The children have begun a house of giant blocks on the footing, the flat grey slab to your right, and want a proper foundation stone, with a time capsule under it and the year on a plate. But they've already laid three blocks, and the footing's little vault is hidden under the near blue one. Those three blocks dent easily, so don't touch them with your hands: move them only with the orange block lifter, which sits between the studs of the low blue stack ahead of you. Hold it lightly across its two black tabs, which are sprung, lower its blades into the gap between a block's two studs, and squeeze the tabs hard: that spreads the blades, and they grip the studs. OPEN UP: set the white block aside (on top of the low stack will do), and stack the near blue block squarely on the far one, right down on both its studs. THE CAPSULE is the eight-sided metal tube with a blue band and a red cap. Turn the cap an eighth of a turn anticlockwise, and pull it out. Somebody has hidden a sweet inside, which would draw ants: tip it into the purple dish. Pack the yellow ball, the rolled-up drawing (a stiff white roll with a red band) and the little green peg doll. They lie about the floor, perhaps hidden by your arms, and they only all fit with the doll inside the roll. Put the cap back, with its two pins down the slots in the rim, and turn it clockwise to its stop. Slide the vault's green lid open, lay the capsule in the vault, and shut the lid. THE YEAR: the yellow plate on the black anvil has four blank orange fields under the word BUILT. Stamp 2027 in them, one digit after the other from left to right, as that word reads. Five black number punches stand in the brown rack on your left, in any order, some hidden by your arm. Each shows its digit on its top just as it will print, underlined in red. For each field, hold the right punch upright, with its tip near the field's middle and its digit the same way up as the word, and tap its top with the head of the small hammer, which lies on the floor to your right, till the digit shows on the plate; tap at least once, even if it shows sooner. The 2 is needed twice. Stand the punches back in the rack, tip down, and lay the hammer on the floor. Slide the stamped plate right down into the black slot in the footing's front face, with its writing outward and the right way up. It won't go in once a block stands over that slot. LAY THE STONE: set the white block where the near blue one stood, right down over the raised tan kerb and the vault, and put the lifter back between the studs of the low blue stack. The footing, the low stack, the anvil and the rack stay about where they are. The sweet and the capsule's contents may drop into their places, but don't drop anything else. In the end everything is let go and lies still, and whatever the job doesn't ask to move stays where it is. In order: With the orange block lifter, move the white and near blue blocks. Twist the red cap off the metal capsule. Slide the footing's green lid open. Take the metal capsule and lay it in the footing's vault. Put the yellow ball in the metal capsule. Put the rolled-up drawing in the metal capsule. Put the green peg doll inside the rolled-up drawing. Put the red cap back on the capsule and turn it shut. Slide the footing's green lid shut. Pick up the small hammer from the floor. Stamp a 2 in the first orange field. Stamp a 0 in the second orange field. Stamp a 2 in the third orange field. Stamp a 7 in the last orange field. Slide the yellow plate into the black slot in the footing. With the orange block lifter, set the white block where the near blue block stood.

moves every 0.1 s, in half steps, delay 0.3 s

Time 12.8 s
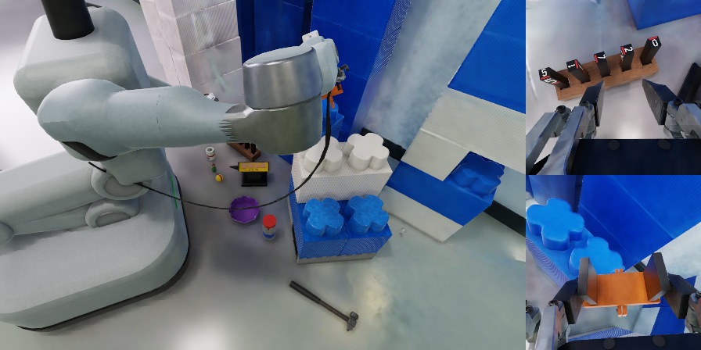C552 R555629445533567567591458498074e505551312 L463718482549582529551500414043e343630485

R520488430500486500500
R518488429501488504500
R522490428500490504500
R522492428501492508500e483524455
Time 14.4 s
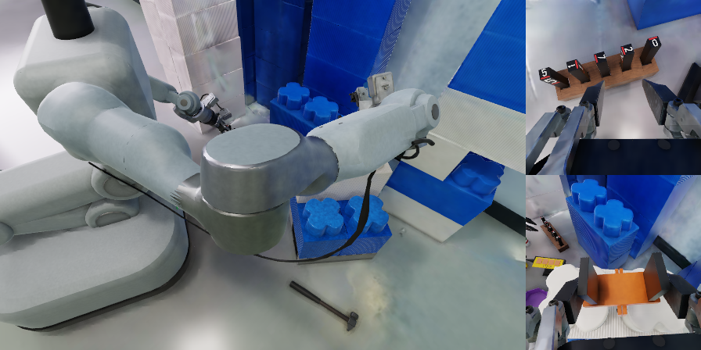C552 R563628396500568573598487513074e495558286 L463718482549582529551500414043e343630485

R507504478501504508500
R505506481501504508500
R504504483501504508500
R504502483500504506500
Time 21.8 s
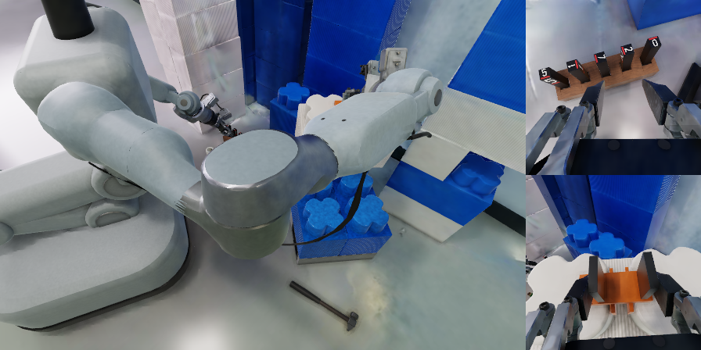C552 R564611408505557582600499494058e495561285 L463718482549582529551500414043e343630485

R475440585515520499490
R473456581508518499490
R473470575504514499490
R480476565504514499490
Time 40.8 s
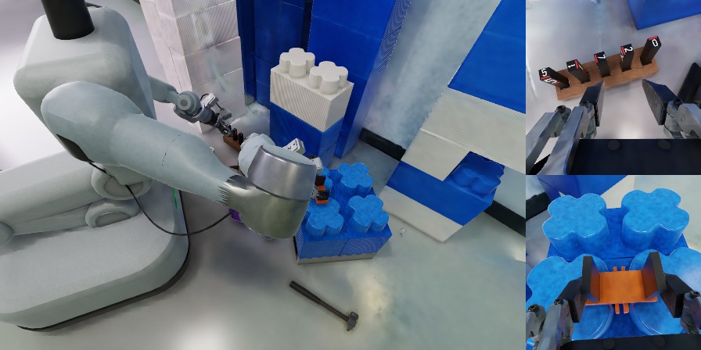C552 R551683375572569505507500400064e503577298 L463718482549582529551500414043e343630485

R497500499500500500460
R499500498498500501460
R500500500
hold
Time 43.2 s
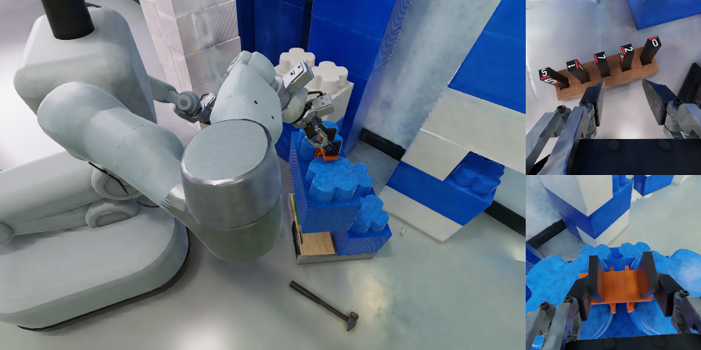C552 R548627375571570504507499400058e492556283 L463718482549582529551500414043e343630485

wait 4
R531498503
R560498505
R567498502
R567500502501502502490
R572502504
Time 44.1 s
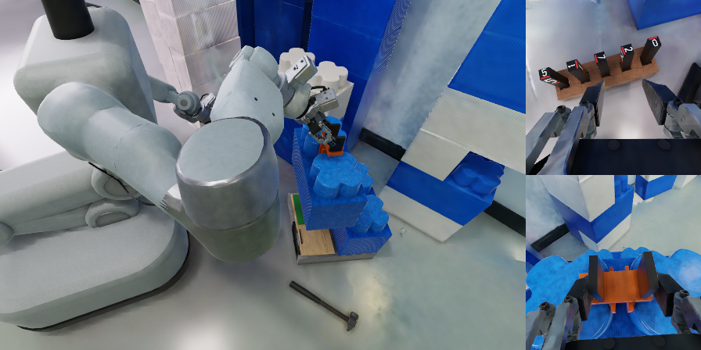C552 R552625375572569505508499400058e492556283 L463718482549582529551500414043e343630485

R568500504
R568500504498500501490
R566500505
R565498501
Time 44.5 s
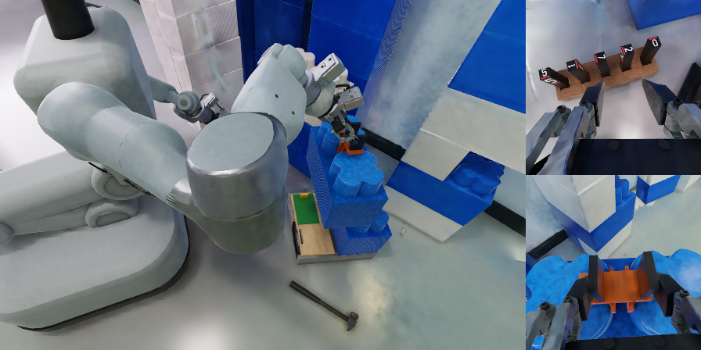C552 R565625376571570505508500400058e494556285 L463718482549582529551500414043e343630485

R540500500
R533500502
R532502505
R531500503501502502490
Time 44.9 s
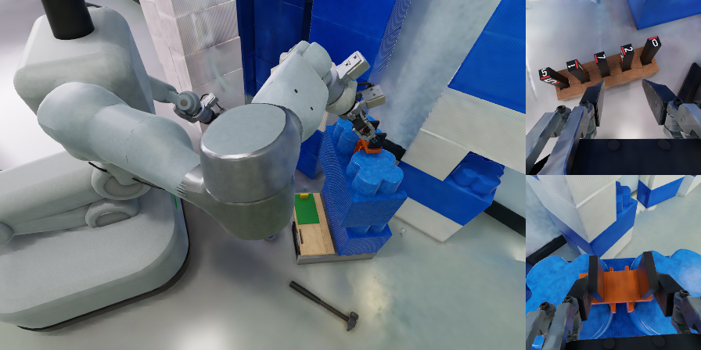C552 R577624377571570505508499400058e496555289 L463718482549582529551500414043e343630485

R526500501
R520500503
R519500504
R517500504
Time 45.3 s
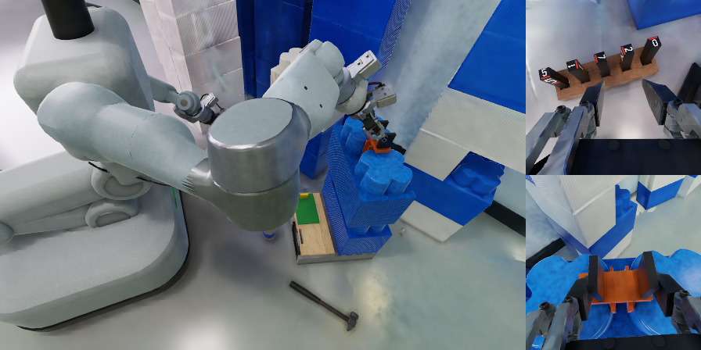C552 R583624377571571504508498400058e497555291 L463718482549582529551500414043e343630485

R516498502
R516498502
R512498504
R506500504
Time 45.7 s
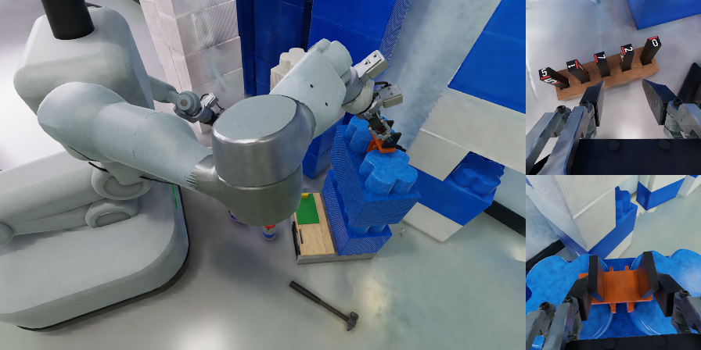C552 R586625378570571504507499400058e498555292 L463718482549582529551500414043e343630485

R503500503
hold
hold
hold
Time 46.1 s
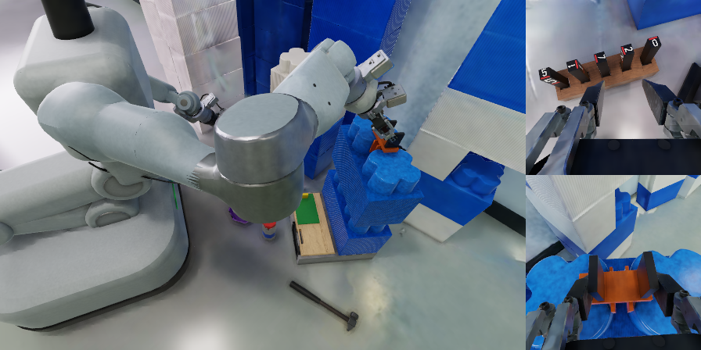C552 R588625378571571504507499400058e499555293 L463718482549582529551500414043e343630485

hold
R503508503
R505518502498500501490
R506526500
R506528498
R503528497
R501528497
R500532500
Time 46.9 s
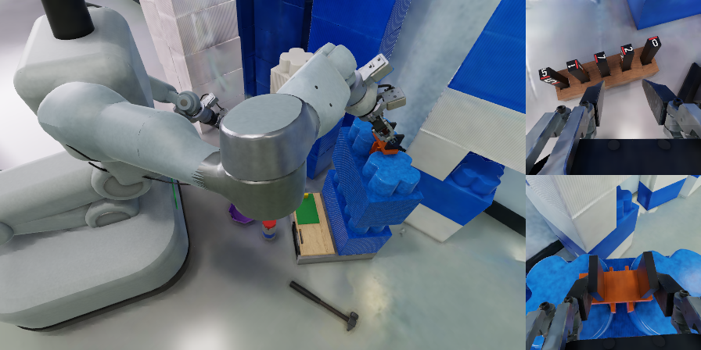C552 R589628378570571504508498400058e500556294 L463718482549582529551500414043e343630485

R499534498
R499538498
R499538498
R499534498e505526502
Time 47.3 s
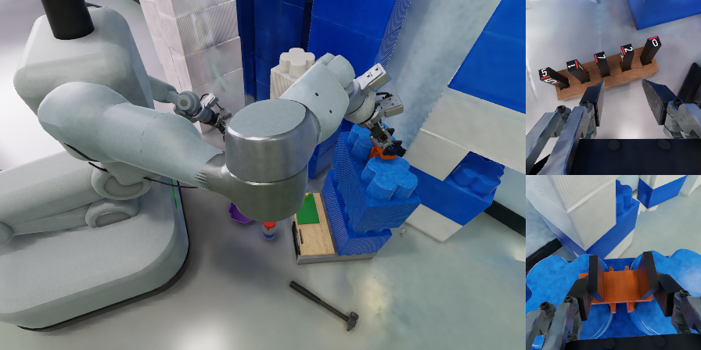C552 R590633378570571504507498400058e500558295 L463718482549582529551500414043e343630485

R499528498e504524500
R499522498
R501516497
R502514499
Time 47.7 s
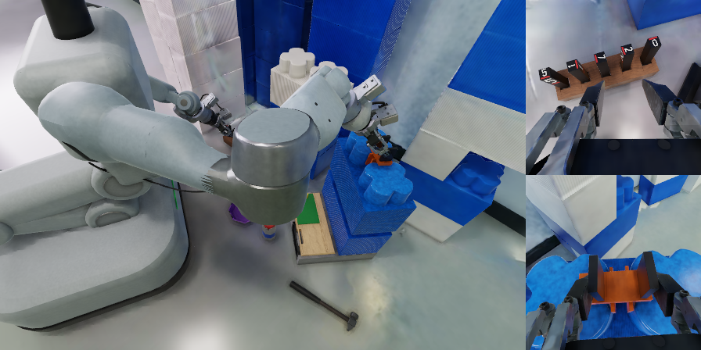C552 R590640379570571504508498400058e501562296 L463718482549582529551500414043e343630485

R500516500
R499518498
R499514498
R499508498
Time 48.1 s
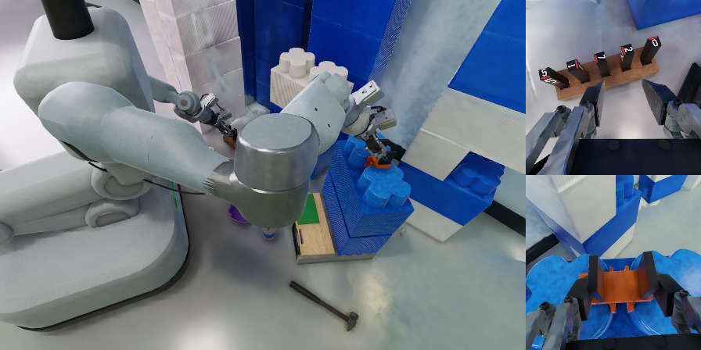C552 R590643378570571504507498400058e502564296 L463718482549582529551500414043e343630485

R499504498
R497504499
R497504499
R499504498
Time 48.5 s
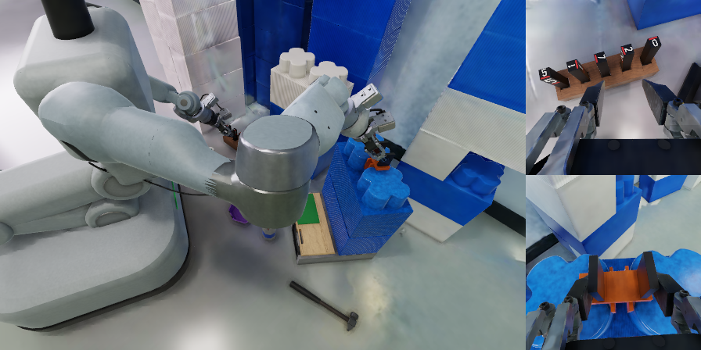C552 R590644378570571504507498400058e502564296 L463718482549582529551500414043e343630485

R499504498
R497504499
R497504499
R497504499
R499504498
R499504498
R497504499
R497504499
R500502500498500501540
R501498502498500501540
R500500500500500500535
R499502496501502502515
R497506497
R497506497
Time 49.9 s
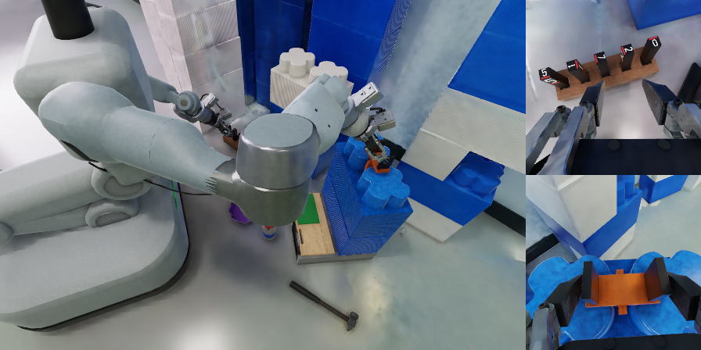C552 R590644379571571504508498400089e502564297 L463718482549582529551500414043e343630485

R497506497
R497506497
R497506497
R497504499
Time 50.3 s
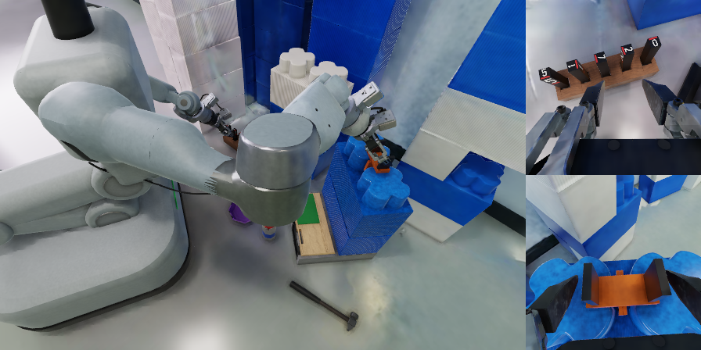C552 R590644379571571504507498400097e502564297 L463718482549582529551500414043e343630485

R497504499
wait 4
L510498475503514492537
L519496450506530487537
L517502433505536490527
L518500435505534490509
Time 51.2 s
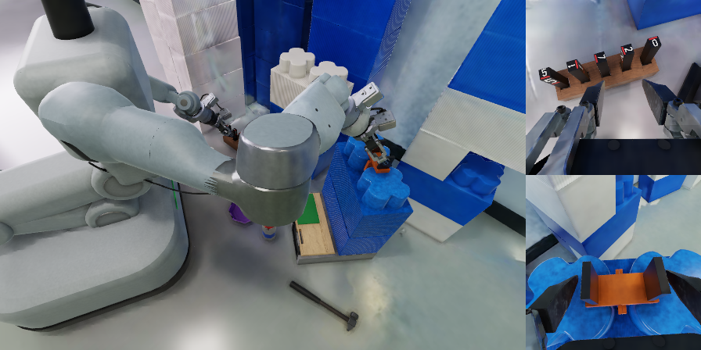C552 R590644379570571503507498400097e502564297 L464717481551581529550500413048e343629486

L521500436504534488500
L521500438504534488500
L521500438505534490500
L521500438505536490500
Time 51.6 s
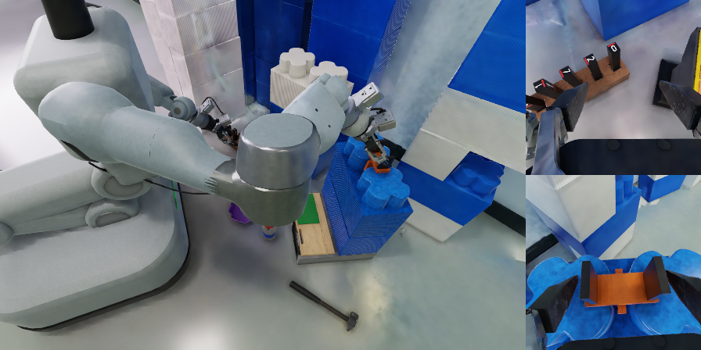C552 R590644379570571503507498400097e502564297 L469716469564575518527500404080e344626489

L523500438503536492500
L522500440504536494500e518506508
L525496437502536495500e521510505
L523500438502534495500
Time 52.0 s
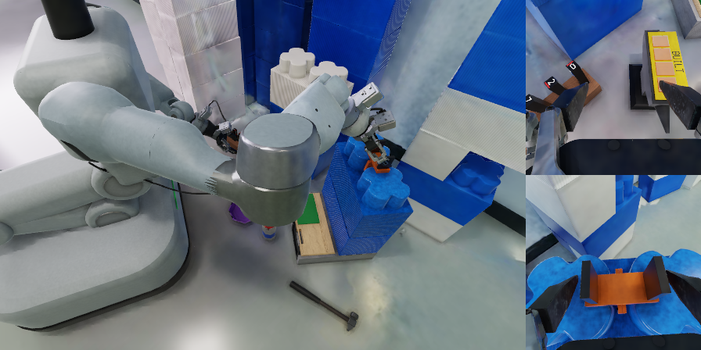C552 R590644379570571503507498400097e502564297 L474716456573569502502502400080e347625492

L525498437503536497500
L524498435502536499500
L530494437502536499500
L529496435502536499500
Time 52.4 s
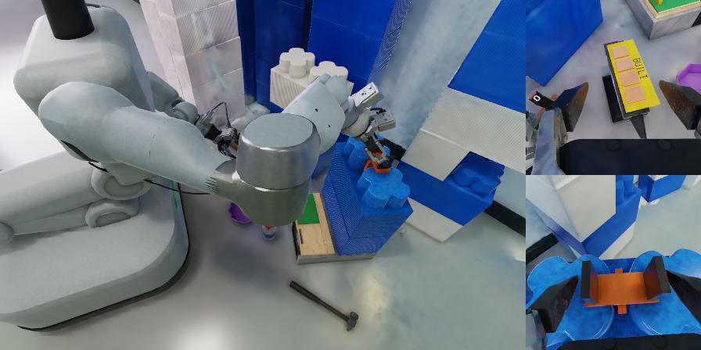C552 R590644379570571503507498400097e502564297 L478715442573566484475504403080e351626494

L530496437503536501500
L527496436503536503500
L530494437503536503500
L529496435503538503500
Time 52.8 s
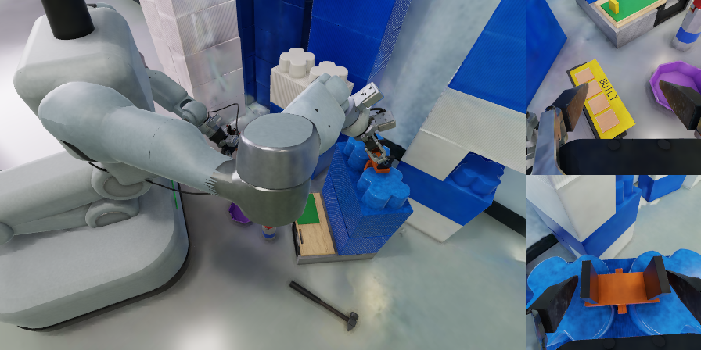C552 R590644379570571503507498400097e502564297 L483715429566567466451505413080e361629496

L530496439505536502500
L530496439508536503500
L530496437508536503500
L530494439508534503500
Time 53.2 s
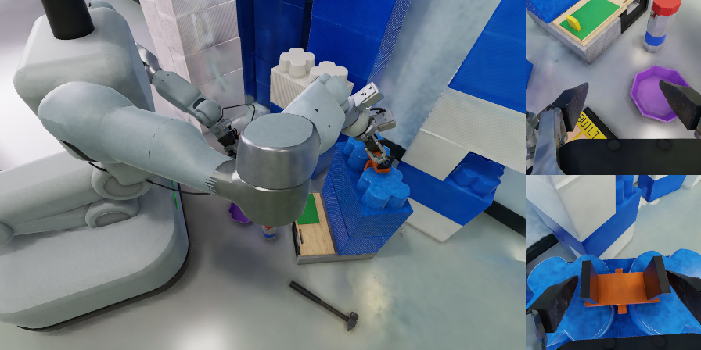C552 R590644379570571503507498400097e502564297 L488714415553569451429505430080e374633496

L527498442511534506500
L528498440513534506500
L531496441514534503500
L527498442515534505500
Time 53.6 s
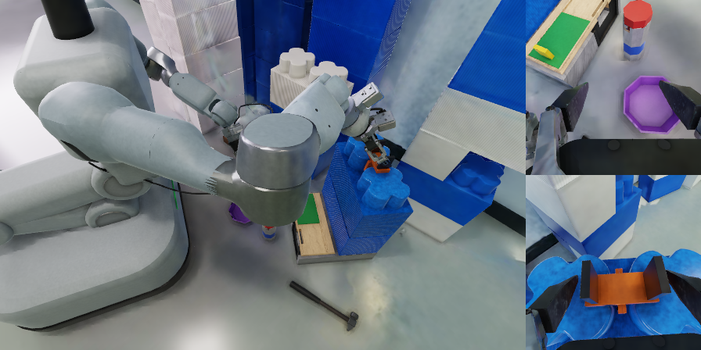C552 R590644379570571503507498400097e502564297 L492714402537574443413505451080e392637494

L526498445517534506500
L527496447519532505500
L519498471511518502500
L518500474510516503500
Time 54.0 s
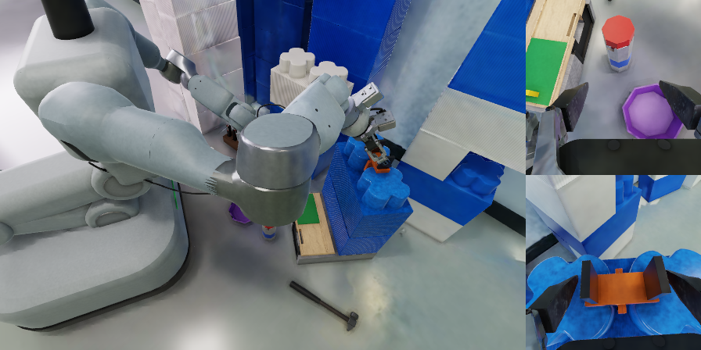C552 R590644379570571503507498400097e502564297 L497713389519581444403505474080e413637489

L512506474513520506500
L519496461511520502500
L513500484507510502500
L508504488505510502500
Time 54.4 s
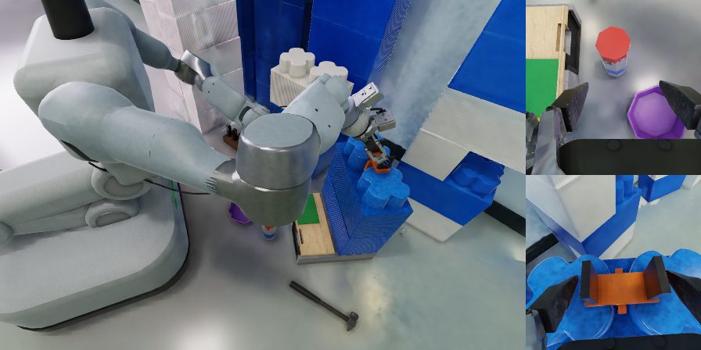C552 R590644379570571503507498400097e502564297 L500713382507586449400503491080e429633482

L508502486505510502500
L510498481506510500500
L508500486506510500500
L506500487505508502500
